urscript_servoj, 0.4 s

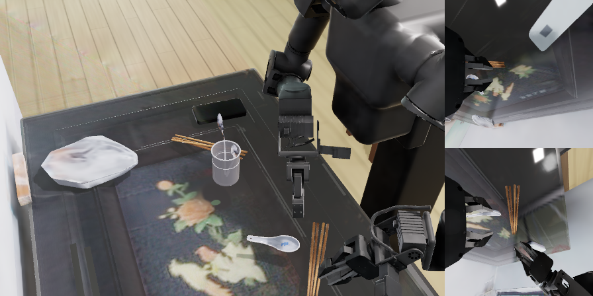R joints -6 -21 63 -124 71 7 62, 229 141 98, 24 65 -72, 40 61 68, 48. L joints 55 23 34 -134 124 35 44, 244 321 91, 58 -28 -76, 65 -39 65, 23. Camera 666 810 1033, -25 -69 -68, -94 34 0
servoj([-0.1084, -0.3731, 1.0911, -2.1575, 1.2329, 0.1250, 1.0813]) # right
rq_move(139) # right
servoj([0.9620, 0.3959, 0.6000, -2.3366, 2.1693, 0.6152, 0.7702]) # left
rq_move(199) # left

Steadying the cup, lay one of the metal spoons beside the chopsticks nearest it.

servoj([-0.0783, -0.4021, 1.0746, -2.1846, 1.2259, 0.1440, 1.0392]) # right
rq_move(87) # right
servoj([0.9695, 0.3959, 0.6064, -2.3447, 2.1329, 0.6484, 0.7169]) # left
rq_move(104) # left
